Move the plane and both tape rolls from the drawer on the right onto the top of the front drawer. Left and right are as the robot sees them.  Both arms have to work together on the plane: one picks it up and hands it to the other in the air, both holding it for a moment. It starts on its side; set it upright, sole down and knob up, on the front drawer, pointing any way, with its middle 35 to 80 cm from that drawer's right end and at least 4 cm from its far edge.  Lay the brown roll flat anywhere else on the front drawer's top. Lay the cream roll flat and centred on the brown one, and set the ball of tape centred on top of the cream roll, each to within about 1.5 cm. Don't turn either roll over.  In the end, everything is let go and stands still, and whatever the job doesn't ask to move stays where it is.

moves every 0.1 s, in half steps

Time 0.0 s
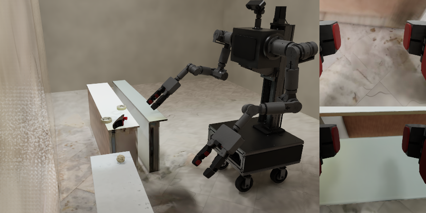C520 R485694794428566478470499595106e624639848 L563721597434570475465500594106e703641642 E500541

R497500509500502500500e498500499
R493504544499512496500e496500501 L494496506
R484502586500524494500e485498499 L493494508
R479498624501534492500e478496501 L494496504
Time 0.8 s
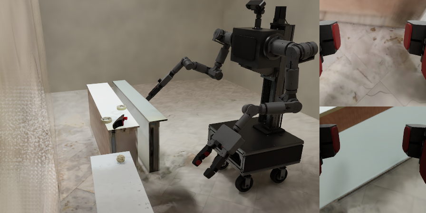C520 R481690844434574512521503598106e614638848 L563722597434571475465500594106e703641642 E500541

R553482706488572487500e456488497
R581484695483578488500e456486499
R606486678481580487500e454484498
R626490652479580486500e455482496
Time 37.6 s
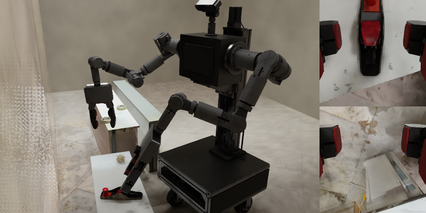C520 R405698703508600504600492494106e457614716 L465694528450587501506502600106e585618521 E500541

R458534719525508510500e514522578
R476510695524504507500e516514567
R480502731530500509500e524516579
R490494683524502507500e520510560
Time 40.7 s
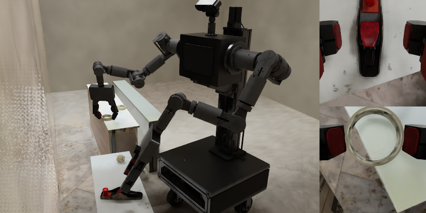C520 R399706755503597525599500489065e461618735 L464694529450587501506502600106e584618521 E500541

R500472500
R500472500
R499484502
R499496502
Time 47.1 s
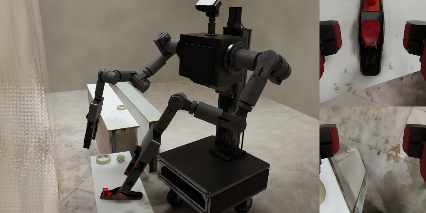C520 R389703652476597501510502600106e460613702 L465694528450587501506502600106e585618521 E500541

R401518752501572498500e484514586
R423516775503576499500e486510590
R450510794503580499500e491508594
R480506803503582499500e496504594
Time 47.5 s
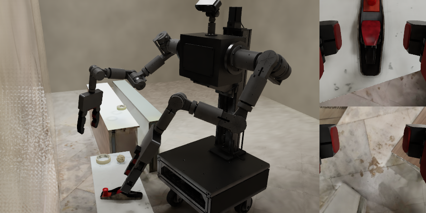C520 R375706712481597514563501578106e458615721 L465694528450587501506502600106e585618521 E500541

R510500801506580499500e500500595
R539496792506580499500e504496593
R562490772504578501500e510494587
R583486749503574502500e515494583
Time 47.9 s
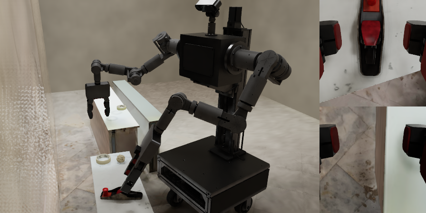C520 R385705773493597525596499529106e459614741 L464694528450587501506502600106e585618521 E500541

R596482723503568502500e517490577
R604482691502562501500e517486570
R602484658500558500500e516484562
R594484628499550502500e514484553
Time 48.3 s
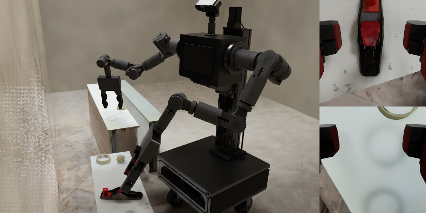C520 R404703809504596527599499488106e462612754 L464694528450587501506502600106e584618521 E500541

R582484603501542503500e515488545
R569486576502534501500e513490533
R550490551500524500500e509492526
R528496526499512502500e505494513
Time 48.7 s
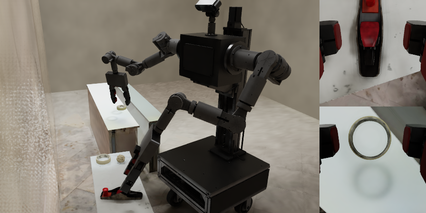C520 R420700827509596525592501462106e465610762 L464694529450587501506502600106e584618521 E500541

R510498510e502500504
hold
hold
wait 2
R494510501
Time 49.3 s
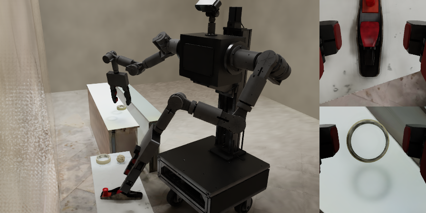C520 R421700828509597524592501461106e466610763 L464694529450587501506502600106e584618521 E500541

R490522500
R487524498501500498500
R492524497
R498526499
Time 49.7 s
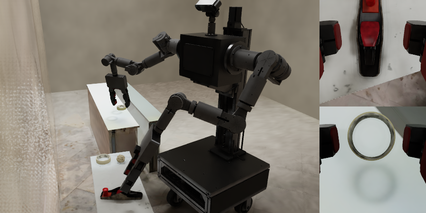C520 R418705827510597524592500462106e465610762 L464694529450587501506502600106e584618521 E500541

R500524500
R500522500
R500514500
R500510500
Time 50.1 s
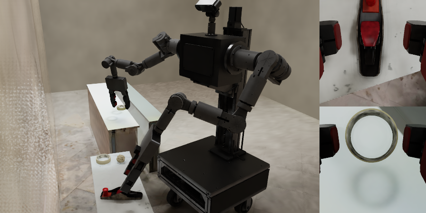C520 R418709827510596525592500462106e465610762 L464694529450587501506502600106e584618521 E500541

R500508500
R500504500500500500460
R500502500500500500460
R500502500500502500460
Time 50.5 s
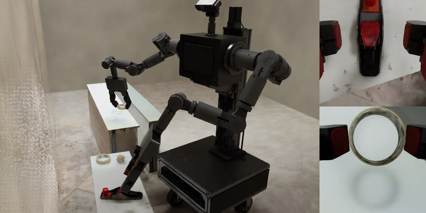C520 R419710827510596525592500462063e465611762 L464694529450587501506502600106e584618521 E500541

R502500501500502500460
R502500501500500500460
R500500500500500500460
R500500500500500500460
R500488500
R500476500
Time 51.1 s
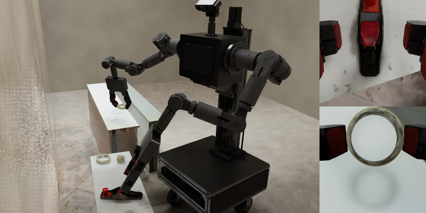C520 R419710826510596524592500461061e465611762 L464694529450587501506502600106e584618521 E500541

R500472500
R500472500
R500472500
R500472500
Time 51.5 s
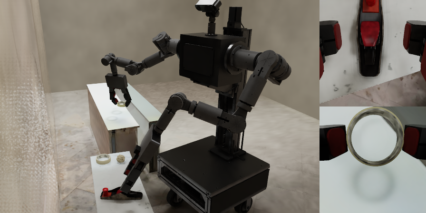C520 R419703826510596524592500461061e464609762 L464694529450587501506502600106e584618521 E500541

R500484500
hold
hold
hold
R493500495500496500490e498500499
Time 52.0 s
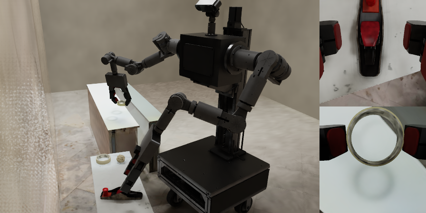C520 R419702826510596524592500461061e464609762 L464694529450587501506502600106e584618521 E500541

R476502479500488500490e495502489
R450504453500476500490e490506479
R427506426500462500490e487508467
R407508395498450499490e484512455
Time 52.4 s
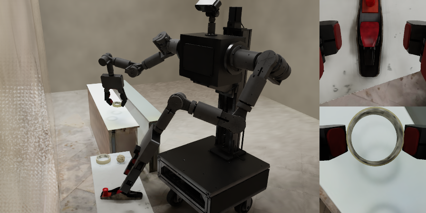C520 R407702815505596526598500482061e462611756 L464694529450587501506502600106e584618521 E500541

R392510363498442499490e481510446
R384510326498432499490e481512436
R384508290498422499490e482512427
R393506252497416501490e485512419
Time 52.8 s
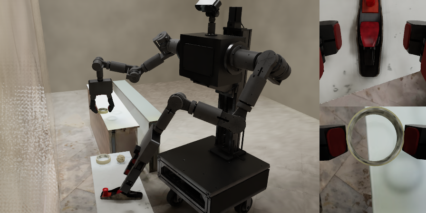C520 R386703782494597525596499528061e459613745 L464694529450587501506502600106e584618521 E500541

R412502222497410501490e487508413
R440498192496406499490e490504406
R474494174496404499490e493500401
R510488167497402501490e499498402
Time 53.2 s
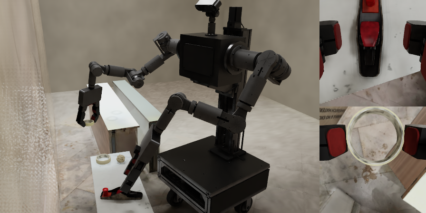C520 R371703719479597513556500583061e457614725 L464694529450587501506502600106e584618521 E500541

R549484170497402501490e505494404
R583482191497406501490e511492406
R612480220499412502490e517490412
R630480255501418503490e518488420
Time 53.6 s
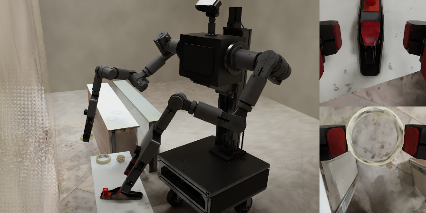C520 R391698645475597494481501598061e459612703 L464694528450587501506502600106e585618521 E500541

R636482295501426503490e520488429
R630484337502438501490e520488439
R613488376502450501490e517488451
R586490414500464500490e514494466
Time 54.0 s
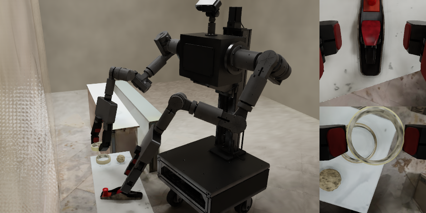C520 R416695612479597485441500581062e463610691 L465694528450587501506502600106e585618521 E500541

R551494455500480500490e510498482
R519498484500492500490e503500495
hold
hold
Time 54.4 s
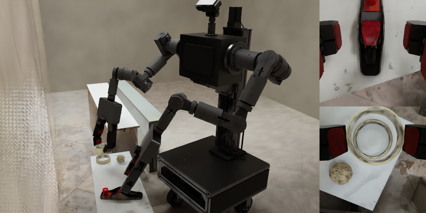C520 R421695609480597483436500577062e464610689 L465694528450587501506502600106e585618521 E500541

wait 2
R499512502
R501524503
R501528503
R501528503
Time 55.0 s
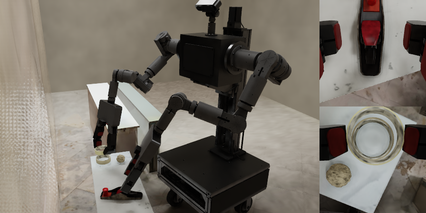C520 R421699609480597483436500577062e465611690 L465694528450587501506502600106e585618521 E500541

R499516502501500503490
R500516500
R500520500
R500512500
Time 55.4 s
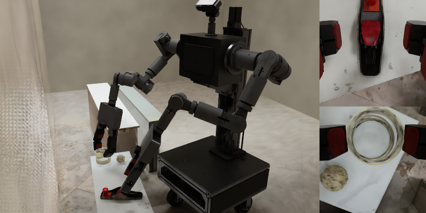C520 R421703609479596483436499577062e466613690 L464694528450587501506502600106e585618521 E500541

R500508500
R500508500
R500504500498500499540
R500502500500500500540
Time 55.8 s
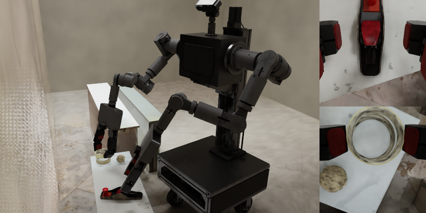C520 R421704609479596483436500577062e466613691 L464694528450587501506502600106e585618521 E500541

R500502500500500500540
R500500500500500500511
R500500500500500500523
hold
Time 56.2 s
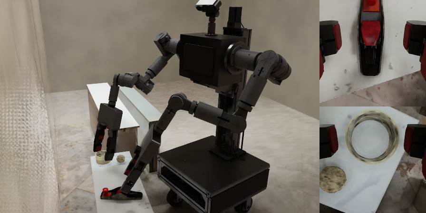C520 R420704609479596483436499577106e466613691 L464694528450587501506502600106e585618521 E500541

hold
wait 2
R500488500
R500476500
R500472500
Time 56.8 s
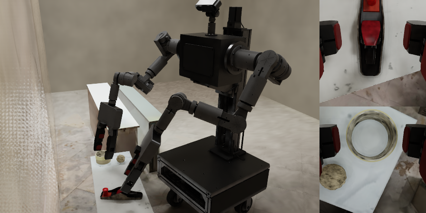C520 R420702610479596484436499577106e466613691 L464694528450587501506502600106e585618521 E500541

R500472500
R500472500
R500472500
R500480500
